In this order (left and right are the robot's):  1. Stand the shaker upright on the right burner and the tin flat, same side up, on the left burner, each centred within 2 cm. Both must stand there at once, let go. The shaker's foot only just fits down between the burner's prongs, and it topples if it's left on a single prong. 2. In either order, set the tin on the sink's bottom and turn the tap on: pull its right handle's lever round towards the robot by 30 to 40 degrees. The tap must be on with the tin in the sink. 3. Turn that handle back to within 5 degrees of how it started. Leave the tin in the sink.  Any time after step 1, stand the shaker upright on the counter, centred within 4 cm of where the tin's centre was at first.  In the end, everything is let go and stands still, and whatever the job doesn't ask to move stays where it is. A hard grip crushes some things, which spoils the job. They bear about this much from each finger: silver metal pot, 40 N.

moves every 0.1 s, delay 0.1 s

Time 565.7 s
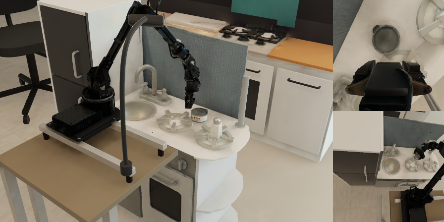C530 R521668551501600500506500600055

R498507507500502500500
R499505506
R500503505
R500502505
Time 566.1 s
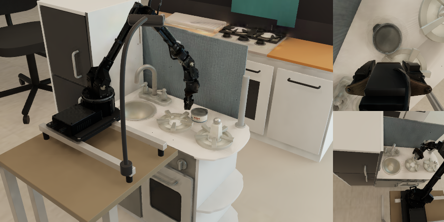C530 R520670552501600500509500600055

R499502504
R499502503
R500501502
R500501502
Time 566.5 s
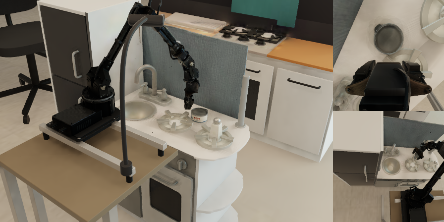C530 R520670553501600500508500600055

R500501502
R499502502
R500501502
R500501502
R499501502
R499501502
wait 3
R502511499
R503521497
R502516497
R503513495
R506512497
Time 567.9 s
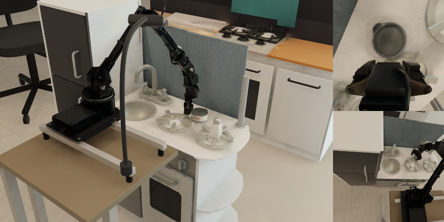C530 R520676553501600500508500600055

R505514496
R503509496
R505504495500501501500
R508502496
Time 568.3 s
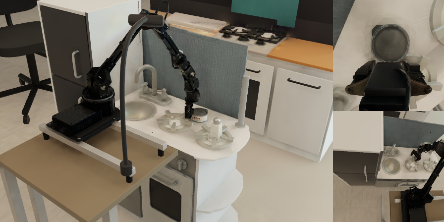C530 R521680553501600500507500600055

R509501495
R509501496
R506500496
R506500496
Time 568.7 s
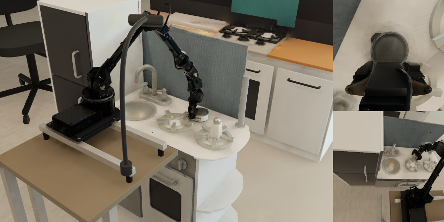C530 R525680553502600501507499600055

R507500496
R506500496
R504500495499500501493
R502500496499500501493
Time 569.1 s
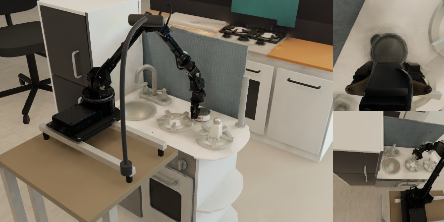C530 R527680553502600501507499600055

R501501497500500501494
R501500497500501501495
R501500496499501501495
R501501496499500501489
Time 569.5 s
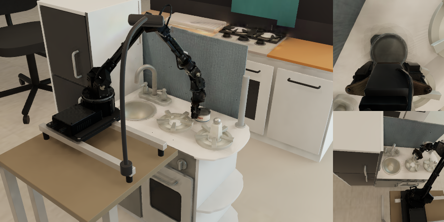C530 R527680553502600500507499600055

R501501496
R500501496
R500501497
R501500497
R500501496
R500501496
R501500497
R500501496
R500501496
R500501496
R500501496
R501500497
R500501496
R500501496
R500501496
R500501496
R500501496
R500501496
R501500497
R500501497
R500501497
R500501497
R500501497
R500501497
R501500498
R500501497
R501500498
R500501497
R500501497
R500488497500497501490
R499475498500494500490
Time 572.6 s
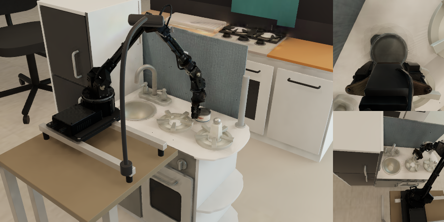C530 R527680553501600500506500600054

R500474497500489500490
R503474500501484499490
R500481499501483499490
R497486497501483499490
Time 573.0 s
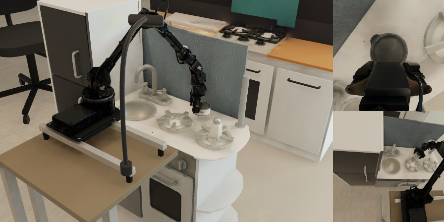C530 R526673552500600499487501599054

R495487495501483498490
R494488495502483498490
R491490492502484498490
R488490490501484498490
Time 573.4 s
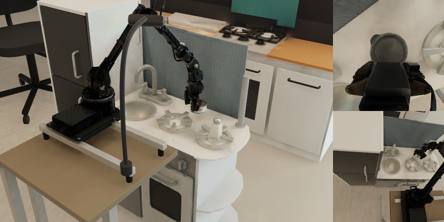C530 R523670549499600499461500592054

R485491487501483499490
R482493486501483499490
R481494483501483498490
R479495483501483498490
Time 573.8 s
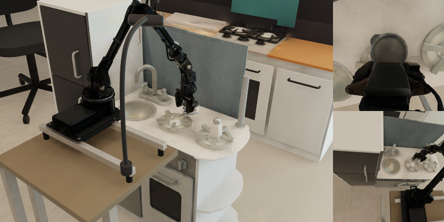C530 R515670544499600499438500579054

R481496485501484499490
R484496487501483499490
R488498490501483499490
R491499493501484498490
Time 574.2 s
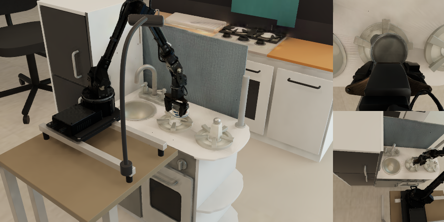C530 R507670537500600499419500559054

R494503495501484499490
R495505496500485501490
R497504498500492500490
R500505499500495499490
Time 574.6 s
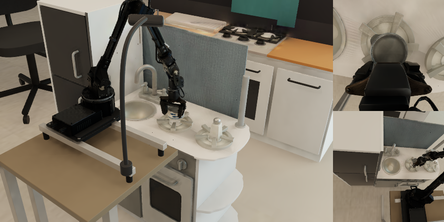C530 R505671536501600500408501540054

R500507499500495500490
R500508500500495500490
R501506501500495499490
R501505501
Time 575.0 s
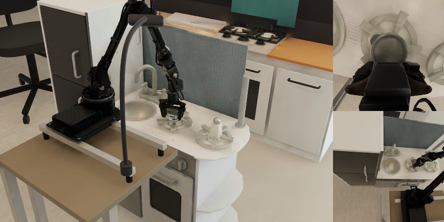C530 R505673535501600500406501534054

R502505501
R502504501
R502502502
R501501501
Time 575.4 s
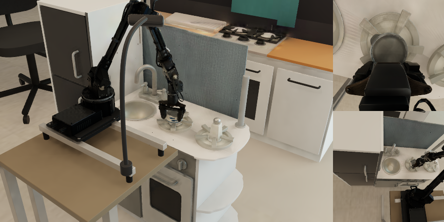C530 R505675535500600500406500533054

hold
R502501501
R502501502
R501502501
R501502501
R501501501
hold
R502501501
R501502501
R501502501
R501501501
R501501501
R501502501
R501502501
R501501501
R501501501
R501502501
R501502501
hold
R502501501
R501501501
R501502501
R501501501501500499514
R501501501
R502501501
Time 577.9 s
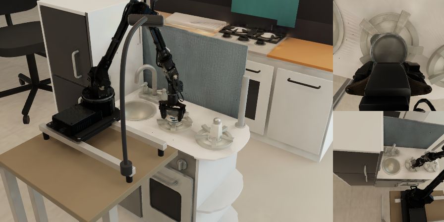C530 R505675535501600500405501533055

hold
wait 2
R498492496501500500492
R495485491501501500492
R497467493503504498495
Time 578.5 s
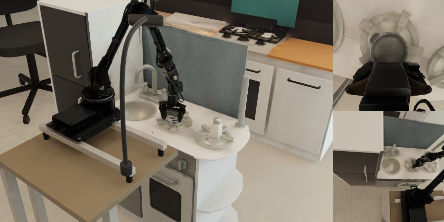C530 R505675535501600500405500532053

R500450497506505497495
R503443499507505495495
R502442499507506495505
R513445496508506494500
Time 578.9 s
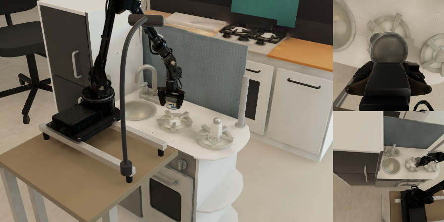C530 R504657533502600506407500537053

R524448493509507492500
R532469488507507494500
R536488485505505496500
R532499483504505499500
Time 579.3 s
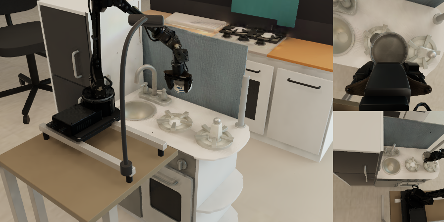C530 R513641530510598515410503543053

R530503482504506500500
R532504483504506499500
R532503483504505499500
R528512484504505499500
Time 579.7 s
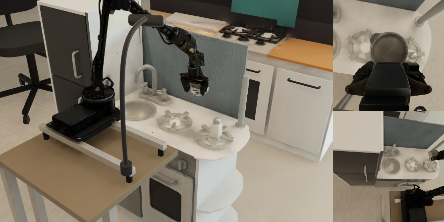C530 R526642525514597520412503548053

R526519485504505498500
R523522487504505498500
R515513491503504498500
R509512494502503499500
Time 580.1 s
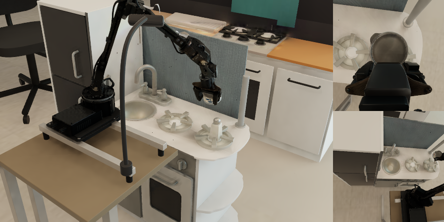C530 R535648520516596525415501552053

R508514496502502499500
R507514496501502499500
R506512496
R504506498501501499500
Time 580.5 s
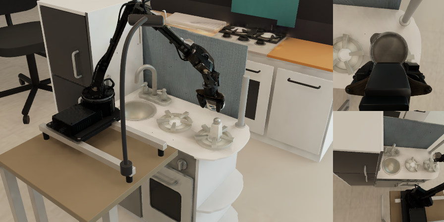C530 R538654519518595526416501554053

R504505498
R505505498501502499500
R504506498
R504505498501501499500
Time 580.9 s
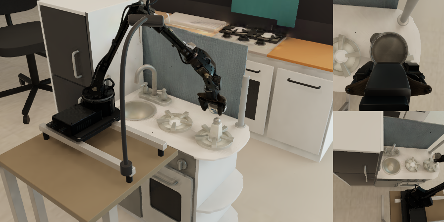C530 R540657518519595527417501555053

R504504498
R504505497
R503503499
R502500499
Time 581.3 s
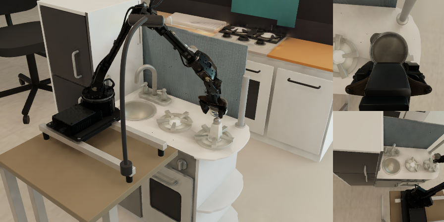C530 R541659518519594527417501556053

hold
R502499500
R502499500
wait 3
R501498499
hold
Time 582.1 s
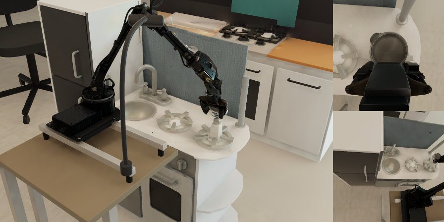C530 R541659518519594527417501556053

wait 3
R490490507499498501500
R479481513498497502500
R472485519495494502500
R468492522491491503500
R475497519493492503500
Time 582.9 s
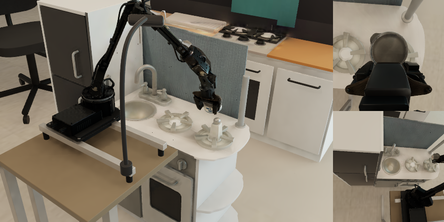C530 R534656520516596523416501555053

R476501518494492502500
R471504517493492502500
R475503516494493502500
R475505517494492502500
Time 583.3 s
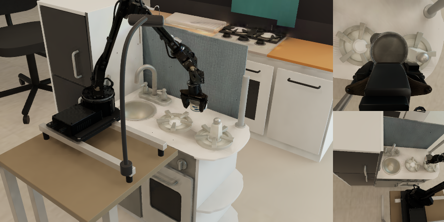C530 R523658526509598515412501547053

R471508517493492503500
R475507515494493503500
R476510514494492503500
R474514512493492504500
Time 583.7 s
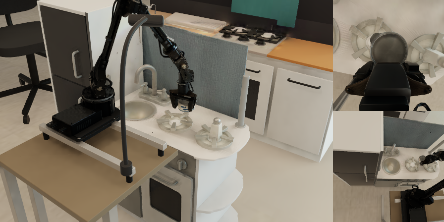C530 R514661531505600507409501541053

R474515512494492504500
R483510508496495503500
R489513504497497502500
R492516502498498501500
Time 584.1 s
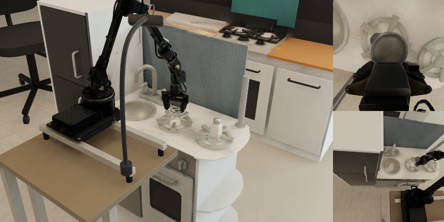C530 R508665534502600502406501535053

R492517501498498502500
R492515501498498502500
R494509501
R497507501
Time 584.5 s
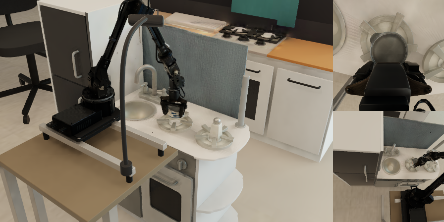C530 R506670535501600501406500534053

R499507501
R499508501500499500500
R498508501
R499507501
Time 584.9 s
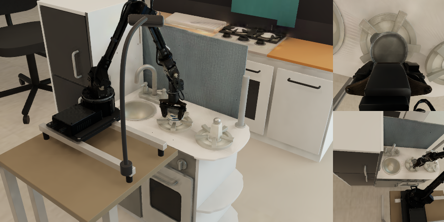C530 R505673535500600501406500534053

R500507501499498499500
R500504502
R499502501
R500501502
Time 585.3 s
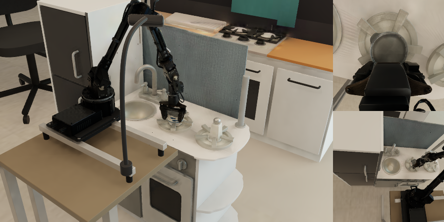C530 R505675535501600500406501534053

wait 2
R499501502
R499500502
hold
R499501501500500500514
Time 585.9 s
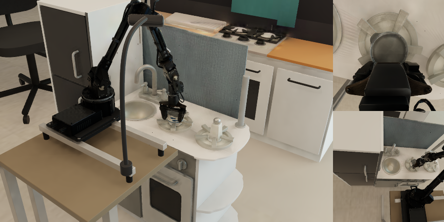C530 R505675535501600500406501533053

hold
hold
hold
hold
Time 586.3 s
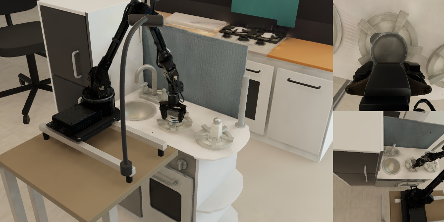C530 R505675535501600500406501533055

hold
R497496494
R496491487501501500500
R499474489504504498500
R501458492507507497500
R517462491509508494492
R529475488508508494492
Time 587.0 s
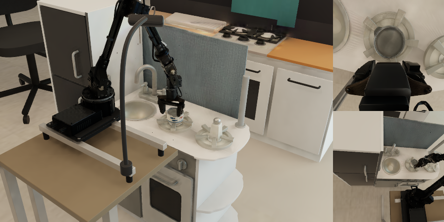C530 R505666533503600506407501536054

R531483485507508495500
R534490484507507496500
R535495482507508497500
R531499482505507498500
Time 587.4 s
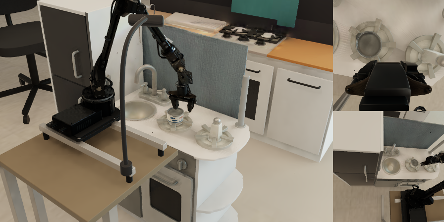C530 R517660529511598516410503543048

R528502482505507499500
R529500484506506499500
R527499483505506498500
R516500487503504499500
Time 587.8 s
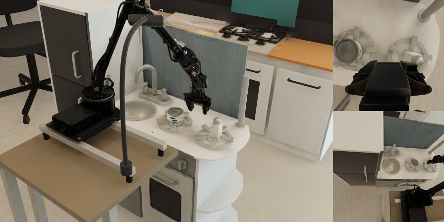C530 R529659524515596522413503550048

R512499490503503500500
R513499492503503500500
R514500492503503499500
R511500492502503499500
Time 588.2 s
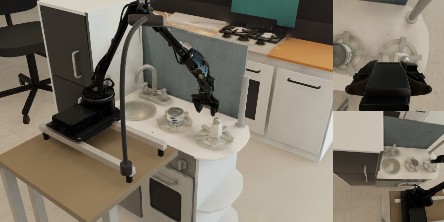C530 R535659521518595525415502553048

R505500494
R504500495502501501500
R505500495
R507499494502502500500
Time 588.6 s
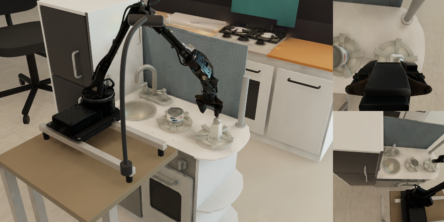C530 R538659520519595526416502554048

R505499495
R505500495
R505500495501501500500
R503500496
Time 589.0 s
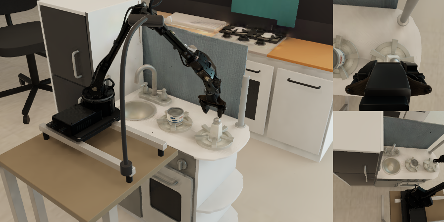C530 R541659519520594527417501556048

R501500496
R500500497
R501499497
R500500498
R500500498
R499500498
R500500498
R500499498
R500499498
R500500498
R500499498
R500499497
R500500498
R500500498
R500499498
R500499498
R500500498
R500499498
R499499498
R500499498
R500499498
R500500498
R500499498
R500499498
R502509497
R504517497501501499500
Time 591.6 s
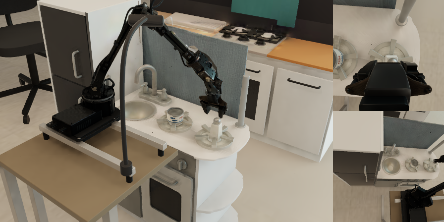C530 R541659518520594527417501556048

R504520498
R502512497
R502509497
R503509497
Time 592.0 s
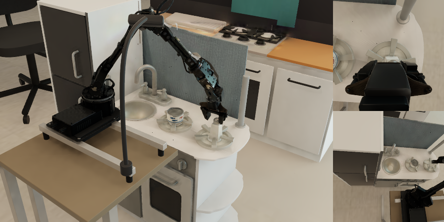C530 R542665519520594528417501556048

R503509497
R503508498
R503507497
R502507497
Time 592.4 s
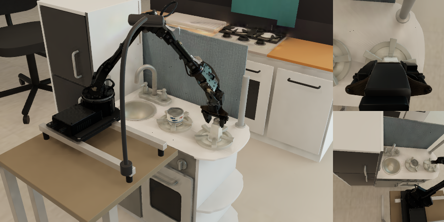C530 R543669519520594528417501556048

R502507498
R501506498
R501502497500501500460
R501500498500500500460
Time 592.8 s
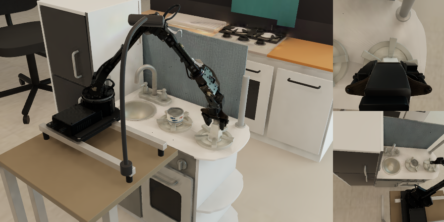C530 R543671519519594528417500556041

R502499498500500499467
R501500498500500499471
R501500498500500500471
R502499498500501500471
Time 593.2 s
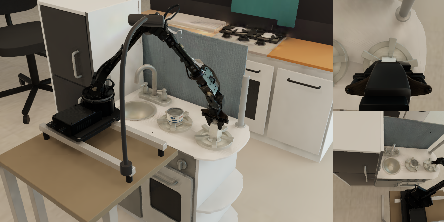C530 R543671519520594528417501556030

R501499498
R502499497
R501500498
R501500498
R501499498
R501499498
R501499498
R502499498
R501499498
R501500498
R501499498
R501500498
R501499498
R501499498
R502499497
R501499498
R501499498
R501500498
R501500498
R501499498
R501499498
R501500497
R501500498
R501499498
R501500498
R499484498
R497468498500501500490
R495469511500504500490
R493474526500506498490
R492484526499504498490
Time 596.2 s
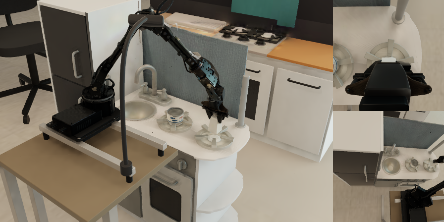C530 R543664519521594527423499563030

R491490533499501498490
R490492535500501498490
R489494533500500499490
R489495534500501499490
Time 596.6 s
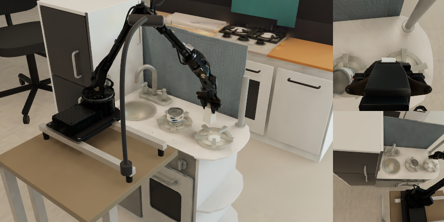C530 R539662532523594525427499568030

R488497535500502499490
R488497534500501499490
R490503533500502498490
R491509530500503498490
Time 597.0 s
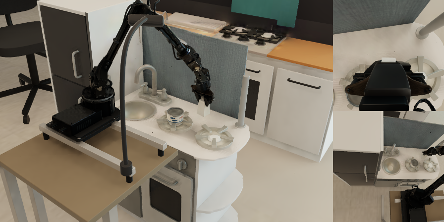C530 R535662544525594524431500572030

R491512526500502500490
R494509516
R497511506499500501490
R501511502500502499490
